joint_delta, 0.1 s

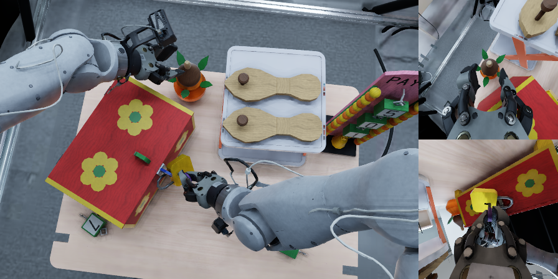R joints 21 -89 -64 -110 -128 -7 34, 331 68 130, 33 67 -66, -69 65 32, 8. L joints -6 -58 35 -62 4 -28 0, 590 124 196, 39 -66 -64, -86 -50 0, 43. Camera 230 0 943, 24 3 -97, 12 -99 0

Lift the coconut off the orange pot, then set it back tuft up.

R492522496515507532490492 L500500500500500500500501
